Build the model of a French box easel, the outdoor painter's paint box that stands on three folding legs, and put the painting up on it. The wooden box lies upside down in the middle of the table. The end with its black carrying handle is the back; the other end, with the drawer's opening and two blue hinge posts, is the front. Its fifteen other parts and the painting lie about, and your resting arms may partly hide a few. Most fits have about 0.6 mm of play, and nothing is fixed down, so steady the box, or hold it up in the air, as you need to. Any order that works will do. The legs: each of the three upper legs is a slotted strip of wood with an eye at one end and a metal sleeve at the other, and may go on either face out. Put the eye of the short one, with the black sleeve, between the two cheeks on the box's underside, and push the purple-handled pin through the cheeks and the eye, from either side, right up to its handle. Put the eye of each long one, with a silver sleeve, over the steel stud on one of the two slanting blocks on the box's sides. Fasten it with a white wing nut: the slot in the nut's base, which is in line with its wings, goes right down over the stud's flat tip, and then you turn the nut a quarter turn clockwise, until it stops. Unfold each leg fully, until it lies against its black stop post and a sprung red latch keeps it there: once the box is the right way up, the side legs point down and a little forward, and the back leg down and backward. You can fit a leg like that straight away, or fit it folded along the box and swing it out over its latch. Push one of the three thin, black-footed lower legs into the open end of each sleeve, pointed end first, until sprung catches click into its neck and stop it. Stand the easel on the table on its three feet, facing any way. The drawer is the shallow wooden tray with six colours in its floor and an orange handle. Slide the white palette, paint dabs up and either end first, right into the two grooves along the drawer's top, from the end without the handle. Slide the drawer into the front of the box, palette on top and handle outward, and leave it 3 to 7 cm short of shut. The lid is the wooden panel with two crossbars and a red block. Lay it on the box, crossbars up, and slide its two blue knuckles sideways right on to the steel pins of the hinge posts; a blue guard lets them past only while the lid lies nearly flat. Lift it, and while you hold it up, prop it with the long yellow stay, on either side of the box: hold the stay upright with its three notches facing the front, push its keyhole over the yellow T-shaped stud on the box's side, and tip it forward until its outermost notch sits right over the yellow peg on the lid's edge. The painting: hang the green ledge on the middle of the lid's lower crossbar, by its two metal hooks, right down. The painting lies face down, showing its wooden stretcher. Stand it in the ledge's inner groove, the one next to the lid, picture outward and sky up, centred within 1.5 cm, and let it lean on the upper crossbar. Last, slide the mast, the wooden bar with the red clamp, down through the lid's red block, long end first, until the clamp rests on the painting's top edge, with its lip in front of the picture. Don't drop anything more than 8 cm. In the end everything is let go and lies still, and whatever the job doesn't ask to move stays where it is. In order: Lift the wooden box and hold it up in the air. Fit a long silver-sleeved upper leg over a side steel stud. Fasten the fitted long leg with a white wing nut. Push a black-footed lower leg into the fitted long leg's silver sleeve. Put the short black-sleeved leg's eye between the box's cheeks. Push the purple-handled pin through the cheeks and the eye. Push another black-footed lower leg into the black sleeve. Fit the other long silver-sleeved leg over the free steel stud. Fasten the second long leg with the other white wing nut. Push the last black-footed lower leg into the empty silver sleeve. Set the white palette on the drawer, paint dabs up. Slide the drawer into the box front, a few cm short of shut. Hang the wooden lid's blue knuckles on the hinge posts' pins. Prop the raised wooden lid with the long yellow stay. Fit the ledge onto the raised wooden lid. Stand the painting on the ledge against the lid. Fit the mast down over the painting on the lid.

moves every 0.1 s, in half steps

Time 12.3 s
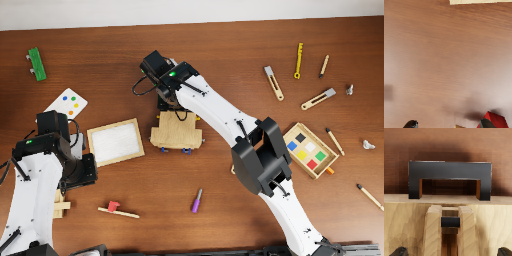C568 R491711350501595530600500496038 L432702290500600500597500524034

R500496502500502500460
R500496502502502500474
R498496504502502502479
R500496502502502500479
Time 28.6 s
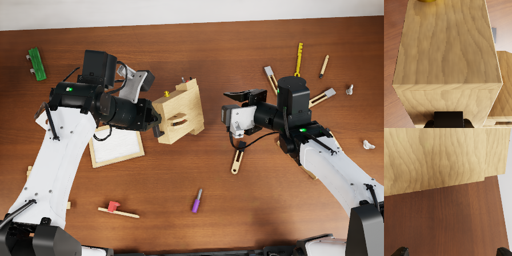C568 R521683337427547550503430572048 L480673320557580518581448473014

R557496586506522469500 L484506503473466490490
R554496580506520471500 L484506501473468490490
R560498576504520470500 L484504503473468490490
R566500573502518468500 L484504503471468488490
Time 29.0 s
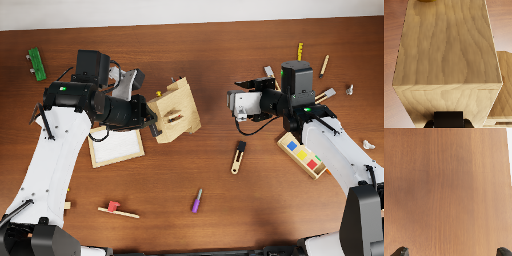C568 R530687347440560553500434575048 L477672320558580518582443491014

R561498570502516470500 L486506503473470490490
R565500565502516468500 L484508503473468490490
R571504563497514466500 L484510503471468488490
R567500557500512468500 L484510503473470490490
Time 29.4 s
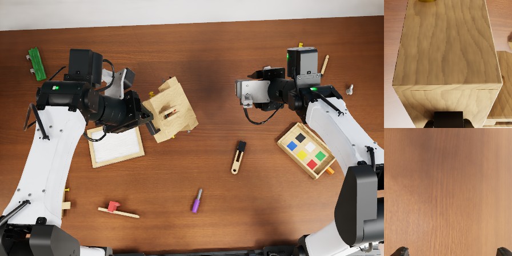C568 R540691354454572551496440580048 L475671320559579519579439509014

R572502555499512466500 L484510503471468490490
R576504548495510464500 L484510503469468488490
R568502545498510468500 L484512503471470490490
R575504542495508466500 L484512505471468488490
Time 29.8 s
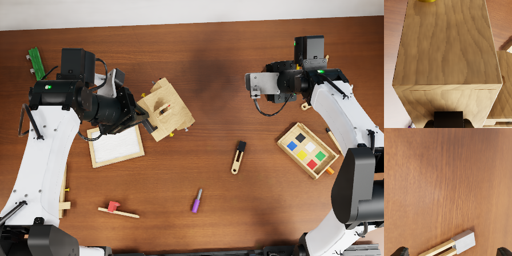C568 R550694358468582547491448585048 L473670320560578519574437525014

R581506538491506465500 L484514503467466488490
R573504537494506468500 L486516503469470488490
R577504532491504467500 L484516505469470488490
R582506524487502465500 L482516505467468486490
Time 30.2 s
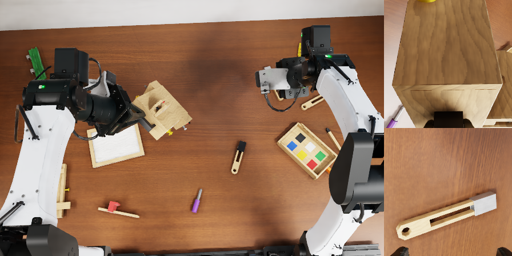C568 R561698360481591538487459591048 L471669320561577520566437542014

R572502527492502469500 L484518505471472488490
R580506522489500467500 L484518505469470488490
R583508514485500465500 L484518503465468487490
R573504514488498469500 L484520503469472488490
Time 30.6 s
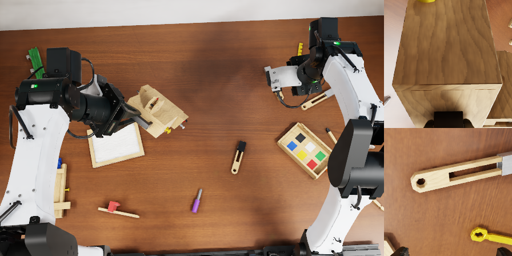C568 R572701361494596528483472594048 L468668321562576521556439557014

R579506510485498467500 L484520505467470488490
R585506506481496465500 L484520503465468487490
R575502506486496471500 L486520503469470488490
R573506505486496473500 L486520505469472488490
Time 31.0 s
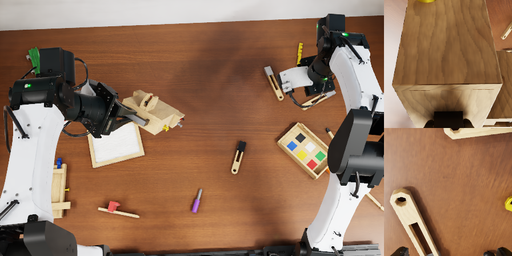C568 R583704359505599515480486597048 L466667321562575521544443569014

R564504501486494475500 L486520503471474488490
R558506502486494477500 L486520503473476488490
R552506502488494479500 L488520503473478490490
R541500507493494483500 L492520503477484492490
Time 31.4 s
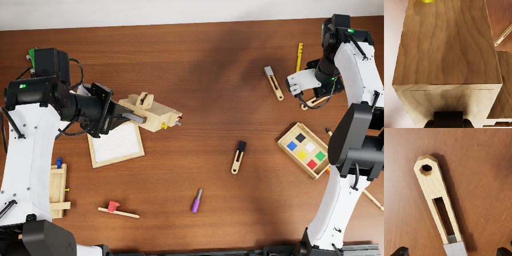C568 R591707357512599506477497597048 L465667321563574522535447578014

R529494510499496486500 L488520503471478488490
R519490513503496490500 L482518503467470486490
R513492513503498492500 L478518504463464483490
R511490511503498492500 L478518504461462483490
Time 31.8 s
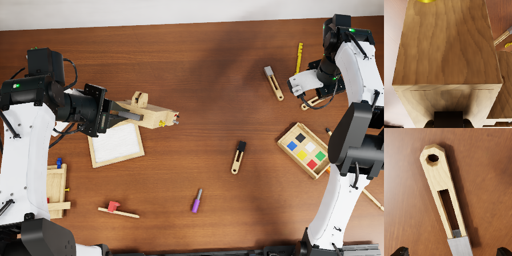C568 R592707357514599505476499597048 L462666321564573523521454586014

R511492513503498492500 L484518503465468485490
R511492513503498492500 L486518503465468485490
R509492511504500494500 L484518503465468483490
R507496508 L484520503467472484490
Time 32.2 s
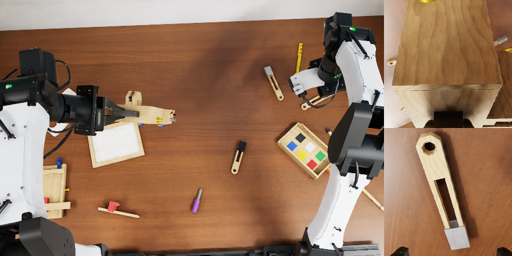C568 R593706358517598506476498597048 L460665321565572525506463593014

R502500504 L490522503473480488490
L496522502479488492490
L498522502483492493490
L496524502486494495490
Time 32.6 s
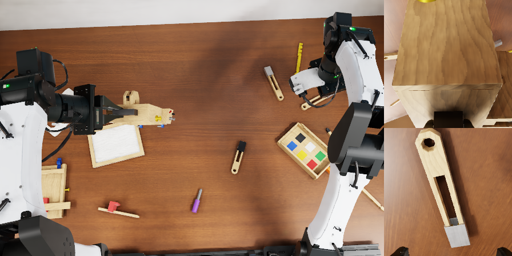C568 R594706358518598506476499597048 L460665321565571525500468595014

L496524502486496495490
L496520500488496497490
L498512500494498498490
L500504500
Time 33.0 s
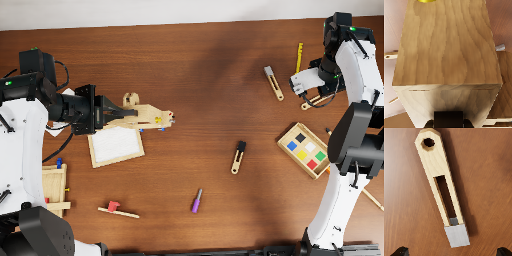C568 R594706358518598506476499597048 L459668321566572522498472596014

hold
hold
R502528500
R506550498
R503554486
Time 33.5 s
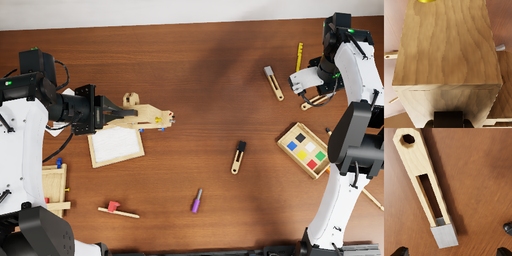C568 R594708360518598510476495597048 L459668321566572522498472596014

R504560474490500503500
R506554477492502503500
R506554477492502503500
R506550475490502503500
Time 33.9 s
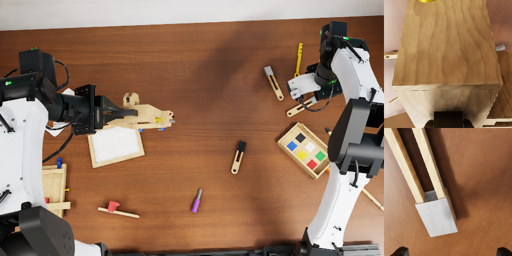C568 R595715359518598509476496597048 L459668321566572522498472596014

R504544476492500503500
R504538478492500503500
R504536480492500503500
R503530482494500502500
